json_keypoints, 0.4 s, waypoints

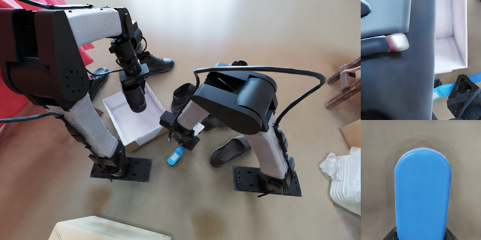R 153 26 27, 5 -4 -100, -57 -82 0, 22. L 278 210 247, -19 -13 -97, 43 -90 3, 8. Camera -77 14 714, 46 7 -89, 9 -100 -3
{"right": {"points": [147.0, 30.1, 147.1, 165.1, 42.9, 27.3, 141.5, 8.6, 27.3]}, "left": {"points": [300.5, 224.9, 363.9, 283.6, 197.2, 247.6, 271.8, 222.1, 246.6]}}

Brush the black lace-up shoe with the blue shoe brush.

{"right": {"points": [144.7, 27.4, 145.8, 159.1, 32.1, 26.3, 147.7, 15.7, 26.0]}, "left": {"points": [285.8, 227.1, 354.4, 249.1, 203.1, 242.2, 240.1, 221.0, 243.1]}}
